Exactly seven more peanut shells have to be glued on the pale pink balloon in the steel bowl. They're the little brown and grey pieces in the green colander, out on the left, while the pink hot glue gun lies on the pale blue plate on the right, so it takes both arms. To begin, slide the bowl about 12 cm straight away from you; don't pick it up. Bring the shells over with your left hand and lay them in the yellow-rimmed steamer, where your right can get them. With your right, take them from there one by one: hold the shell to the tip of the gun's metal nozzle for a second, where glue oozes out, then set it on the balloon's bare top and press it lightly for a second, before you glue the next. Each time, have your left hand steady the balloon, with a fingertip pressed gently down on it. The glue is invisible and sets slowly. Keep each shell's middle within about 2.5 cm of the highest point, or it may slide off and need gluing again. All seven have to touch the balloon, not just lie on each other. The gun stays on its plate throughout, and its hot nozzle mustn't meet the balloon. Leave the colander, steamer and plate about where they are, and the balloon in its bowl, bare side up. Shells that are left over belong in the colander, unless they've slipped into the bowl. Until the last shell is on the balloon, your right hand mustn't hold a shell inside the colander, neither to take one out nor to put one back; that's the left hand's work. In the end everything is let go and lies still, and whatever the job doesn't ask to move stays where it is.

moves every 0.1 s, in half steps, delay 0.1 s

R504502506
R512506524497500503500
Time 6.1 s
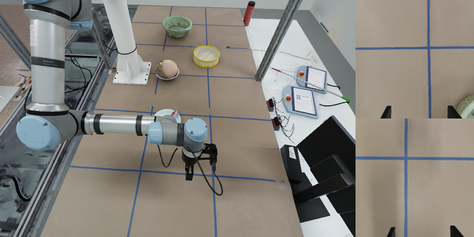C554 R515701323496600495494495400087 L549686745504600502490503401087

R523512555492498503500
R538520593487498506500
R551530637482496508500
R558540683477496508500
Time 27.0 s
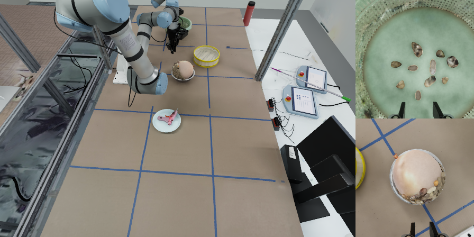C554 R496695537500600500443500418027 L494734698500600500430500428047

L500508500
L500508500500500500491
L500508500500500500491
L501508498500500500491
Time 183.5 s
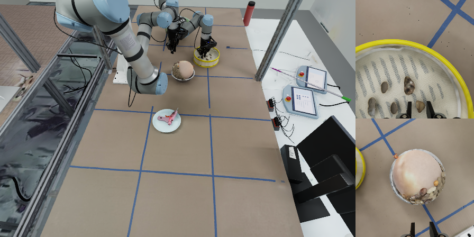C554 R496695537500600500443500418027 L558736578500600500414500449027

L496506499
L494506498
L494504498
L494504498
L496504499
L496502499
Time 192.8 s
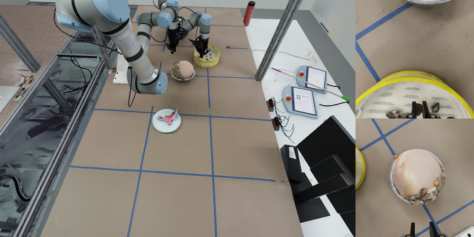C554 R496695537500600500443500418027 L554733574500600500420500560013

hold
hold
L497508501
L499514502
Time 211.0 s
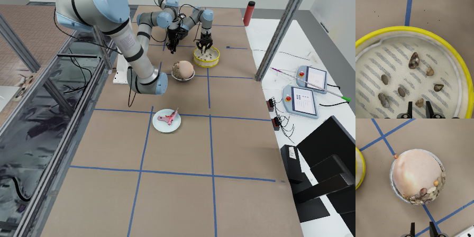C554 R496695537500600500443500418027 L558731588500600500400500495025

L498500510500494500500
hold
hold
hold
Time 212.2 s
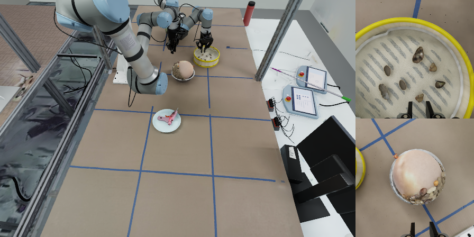C554 R496695537500600500443500418027 L558732590500600500401500485025

L497512486500476500500
L498514488500480500500
L497514490500486500500
L499514493500492500500
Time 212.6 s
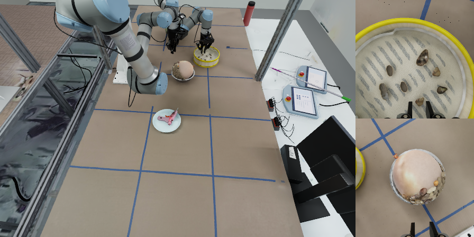C554 R496695537500600500443500418027 L558733589500600500403500475025

L498514495
L497512497
L497512497
L497510497
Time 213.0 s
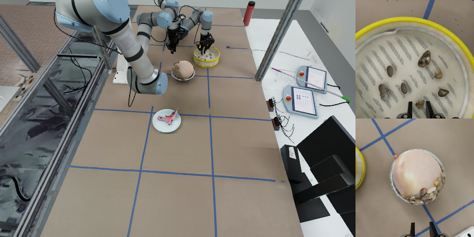C554 R496695537500600500443500418027 L558734588500600500404500473025

L497510497
L497510497
L497510497
L497510497
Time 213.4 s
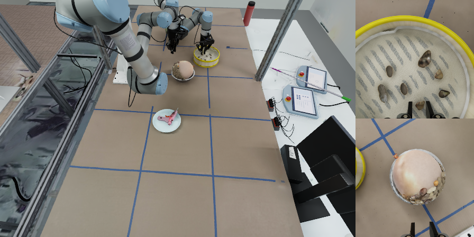C554 R496695537500600500443500418027 L558735588500600500404500472025

L497510497
L497510497
L497510497
L497508497
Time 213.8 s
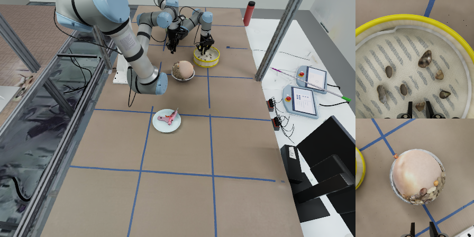C554 R496695537500600500443500418027 L558736589500600500404500472025

L497508497
L497508497
L497508497
L497506497
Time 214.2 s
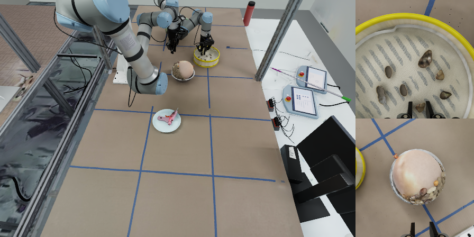C554 R496695537500600500443500418027 L558737589500600500404500472025

L497504497
L497504497
L497502497
L497502497
L497502497
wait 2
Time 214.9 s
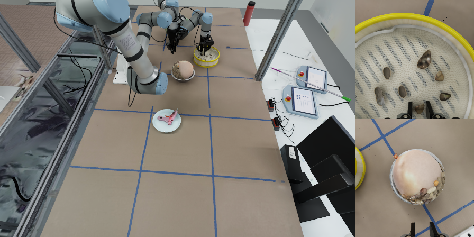C554 R496695537500600500443500418027 L558737588500600500404500473025

hold
hold
L502500501500500500475
L502500501500500500475
L502500501500500500475
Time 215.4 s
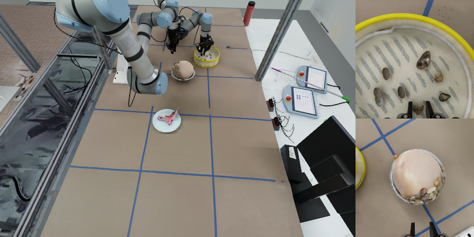C554 R496695537500600500443500418027 L558737588500600500404500473025

hold
L500498500500500500486
L500498500500500500486
L500498500500500500486
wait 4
L502494501
L502488501
L501476503
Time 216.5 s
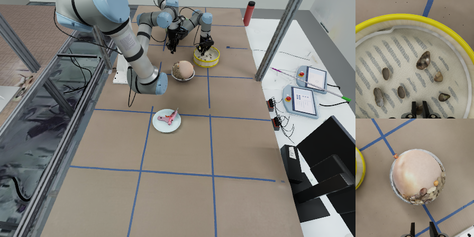C554 R496695537500600500443500418027 L557737588500600500404500473014

L501464503
L501470503
L501478503
L501488503
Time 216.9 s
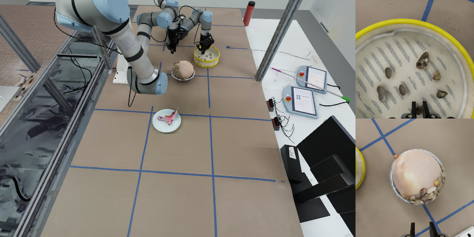C554 R496695537500600500443500418027 L558734588500600500404500473014

L501494503
hold
hold
hold
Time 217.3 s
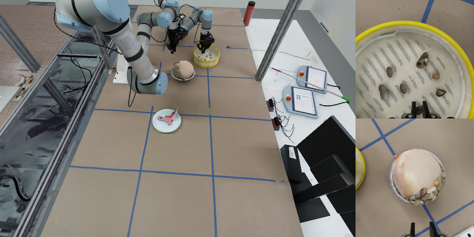C554 R496695537500600500443500418027 L558732588500600500404500473014

hold
L497502501500504500490
L496502500500512500490
L494502500500524500490
L492502499500536500490
L488502497500550500490
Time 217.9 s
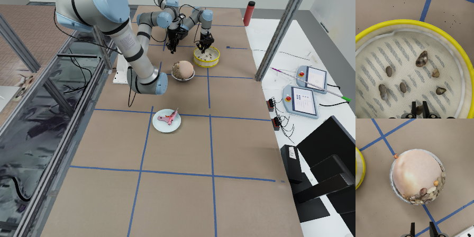C554 R496695537500600500443500418027 L558732588500600500402500479014

L484502496500564500490
L481504494500574500490
L481504494500582500490
L478504496500586500490
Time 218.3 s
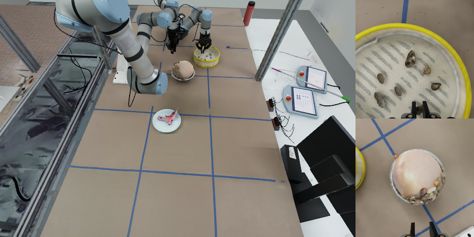C554 R496695537500600500443500418027 L556732588500600500400500501014

L478502496500586500490
L478502496500584500490
L480502496500580500490
L483502495500570500490
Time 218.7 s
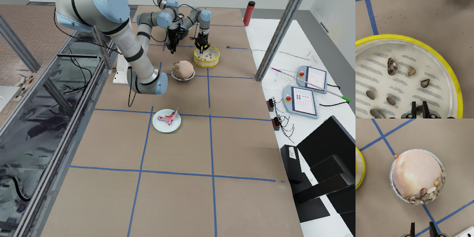C554 R496695537500600500443500418027 L554732588500600500407500536014

L484502496500560500490
L487502495502544501490
L491502496502528501490
L493502497502516501490
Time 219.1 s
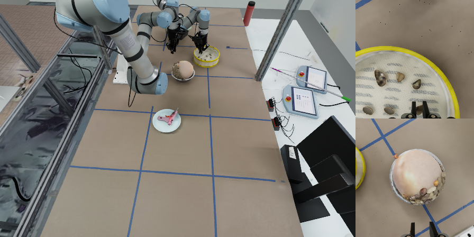C554 R496695537500600500443500418027 L553732588500600500419500558014

L495502496500508500490
L495502496
L495502496
L497502497
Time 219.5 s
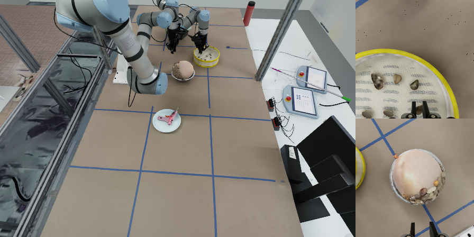C554 R496695537500600500443500418027 L552732588500600500422500562014

hold
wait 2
L500508500
L500514500
L500520500
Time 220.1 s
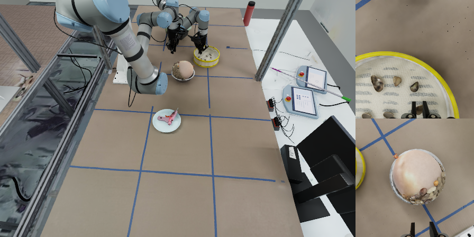C554 R496695537500600500443500418027 L552733587500600500422500563014

L501518503
L502518501
L502516501
L502516501
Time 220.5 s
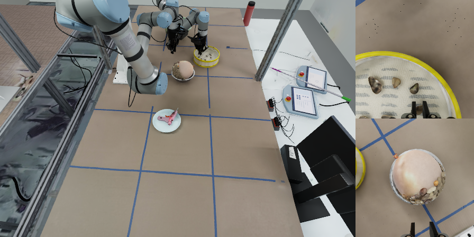C554 R496695537500600500443500418027 L552735588500600500422500563014

L502512501500500500514
L502508501500500500510
L501504498500500500510
L501502498500500500510
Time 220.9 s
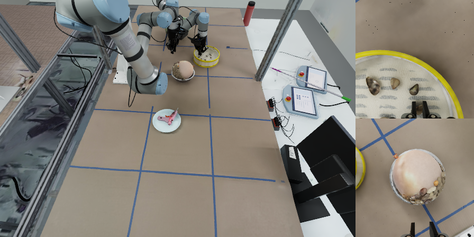C554 R496695537500600500443500418027 L552737588500600500422500563019

L500500500500500500505
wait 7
L502480501
L502460501
L502460501
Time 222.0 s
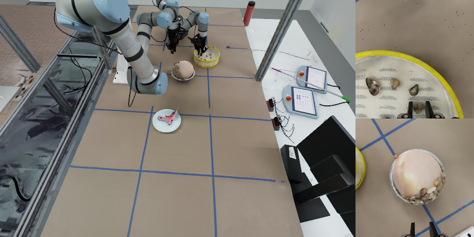C554 R496695537500600500443500418027 L551736588500600500422500563024

L504468501
L502480501
L501490503
L501494503
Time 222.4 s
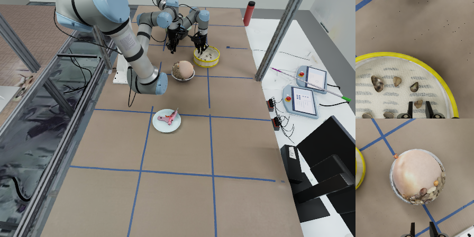C554 R496695537500600500443500418027 L552732587500600500422500563024

L501496503
hold
hold
hold
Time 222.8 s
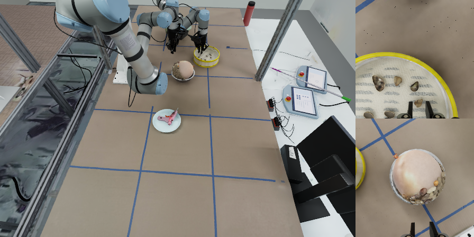C554 R496695537500600500443500418027 L552732587500600500422500563024

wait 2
L500502500500498500500
L503502499500492500500
L505502498500482500500
L510502497500470500500
L515500495500458500500
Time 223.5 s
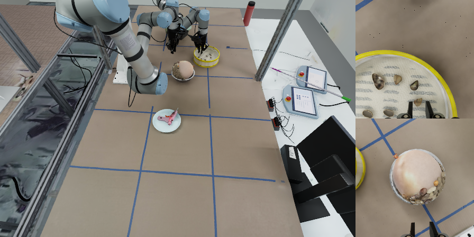C554 R496695537500600500443500418027 L552732588500600500420500560024

L520500493500448500500
L523498492500438500500
L525498493500428500500
L527498491500420500500
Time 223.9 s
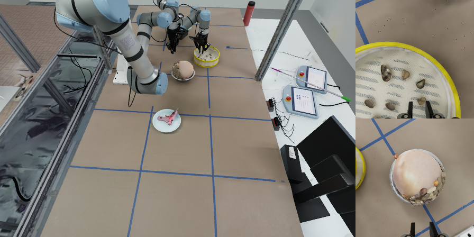C554 R496695537500600500443500418027 L554732588500600500410500543024

L529498492500414500500
L532498491500410500500
L532498491500408500500
L532498491500408500500
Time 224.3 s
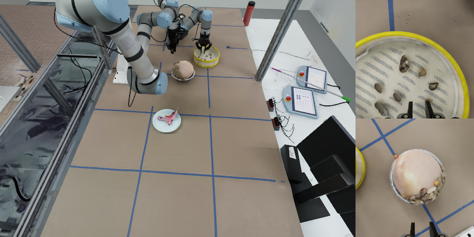C554 R496695537500600500443500418027 L557732587500600501400500509024

L532498491500410500500
L530498490498412499500
L527496491498416499500
L527496491498422499500
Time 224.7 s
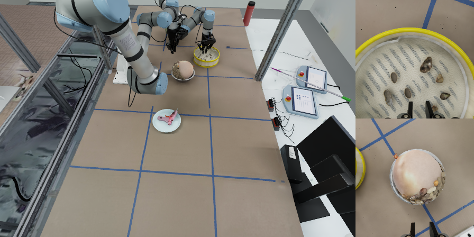C554 R496695537500600500443500418027 L561732586500600501404500472024

L525496493500430500500
L520496493500440500500
L517498494500452500500
L513498494500466500500
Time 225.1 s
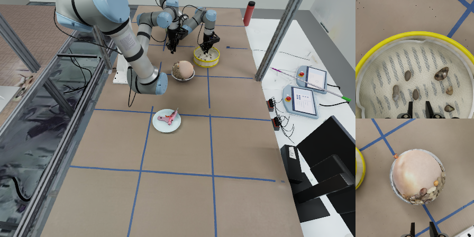C554 R496695537500600500443500418027 L564731585500600500418500442024

L508498497500478500500
L506498496500488500500
L503498497500494500500
L501498496
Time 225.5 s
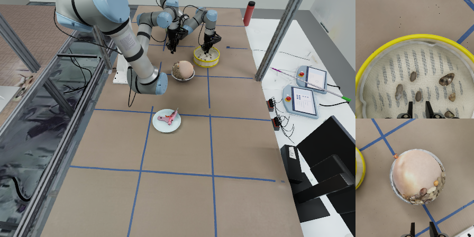C554 R496695537500600500443500418027 L565731585500600500424500435024

hold
hold
hold
hold
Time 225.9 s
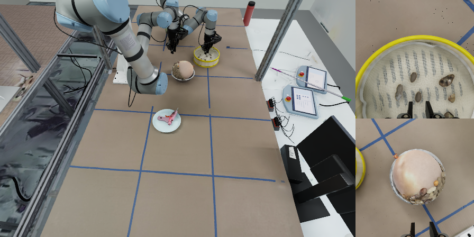C554 R496695537500600500443500418027 L565731585500600500424500435024

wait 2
L503506499500506500500
L503510497500510500500
L503508497500510500500
L505510493498512499500
L505510493498514499500
L505510493500512500500
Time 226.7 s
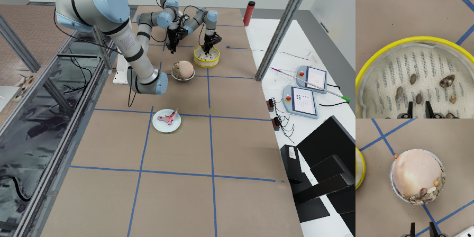C554 R496695537500600500443500418027 L566732585500600500422500438024

L502512494500510500500
L500514496500506500500
L499514497
L497514497
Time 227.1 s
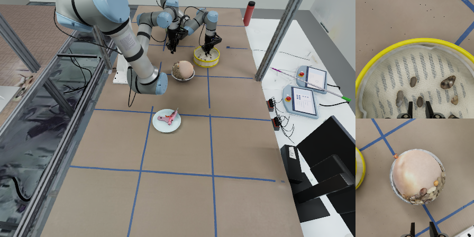C554 R496695537500600500443500418027 L566733584500600500419500441024

L497512497
L497512497
L497510497
L497510497
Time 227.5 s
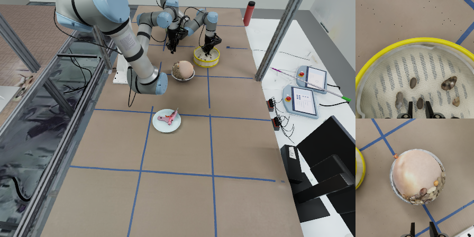C554 R496695537500600500443500418027 L567734584500600500419500441024

L497510497
L496510499
L496510499
L496510499
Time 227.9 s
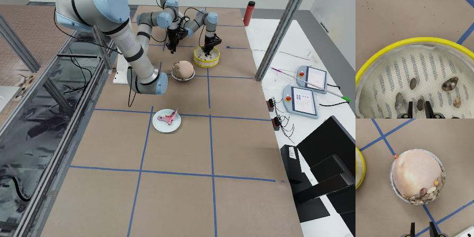C554 R496695537500600500443500418027 L567735584500600500419500441024

L496510499
L496510499
L496510499
L497508497
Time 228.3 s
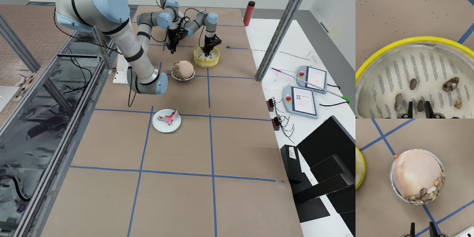C554 R496695537500600500443500418027 L567736584500600500419500441024

L497508497
L497508497
L497506497
L496504499
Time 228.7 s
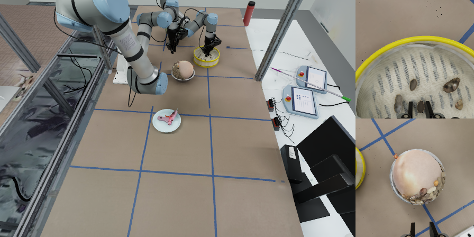C554 R496695537500600500443500418027 L567737584500600500419500441024

L496504499
L494502498
L496502499
L496502499
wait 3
L500500500500500500476
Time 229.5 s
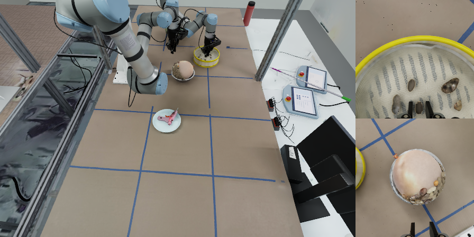C554 R496695537500600500443500418027 L566737584500600500419500441024

L502500501500500500476
L502500501500500500476
hold
L502500501500500500489
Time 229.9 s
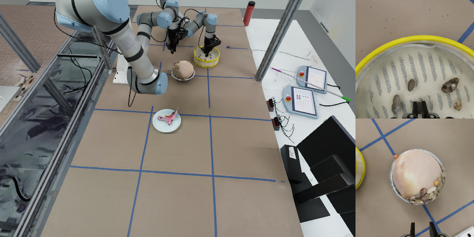C554 R496695537500600500443500418027 L566737584500600500419500441010

L502500501500500500490
L502500501500500500490
L500500500500500500490
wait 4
L500494500
L500488500
L500474500
L500462500
L502466501
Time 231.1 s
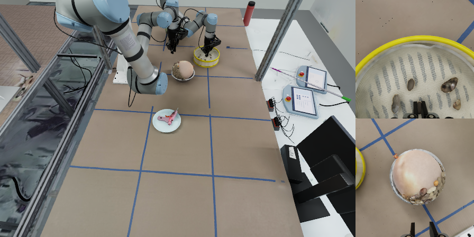C554 R496695537500600500443500418027 L566736584500600500419500441010

L501474503
L501484503
L501490503
L501494503
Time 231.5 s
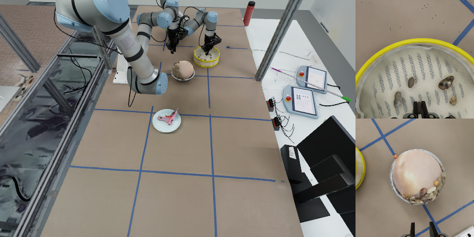C554 R496695537500600500443500418027 L566733584500600500419500441010

L502496501
hold
hold
L500498500500502500490
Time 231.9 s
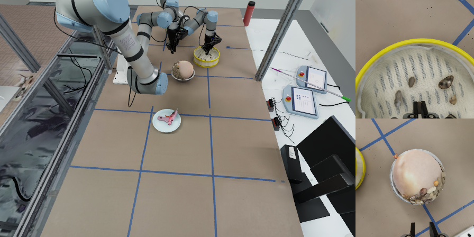C554 R496695537500600500443500418027 L566732584500600500419500441010

L499500497500510500490
L500500496500520500490
L498502495500534500490
L497502490500546500490
L496502488500560500490
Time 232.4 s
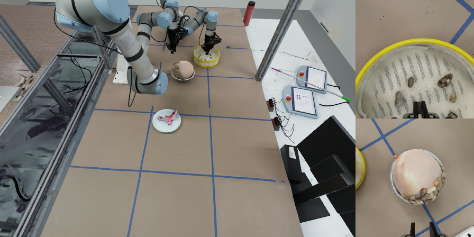C554 R496695537500600500443500418027 L566732584500600500415500447010

L494502483500570500490
L492504482500580500490
L491504479500588500490
L491504479500592500490
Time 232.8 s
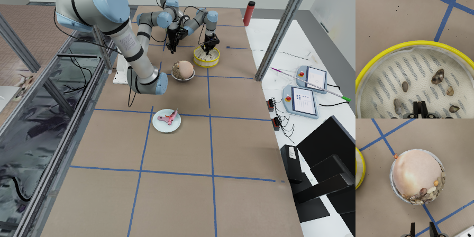C554 R496695537500600500443500418027 L566732582500600500403500477010

L492504477500594500490
L492504477500596500490
L491506479502594501490
L491506479502590501490
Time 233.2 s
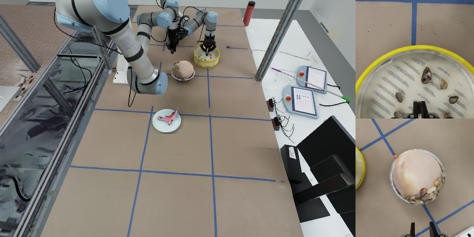C554 R496695537500600500443500418027 L565732581500600500401500511010

L493506480502584501490
L492504482500576500490
L493504484500566500490
L493504486500554500490
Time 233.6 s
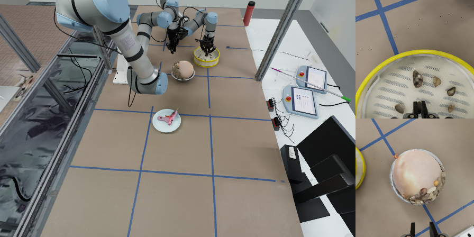C554 R496695537500600500443500418027 L565732579500600500411500545010

L494504489500540500490
L496504490500526500490
L495504491500516500490
L497504492500508500490
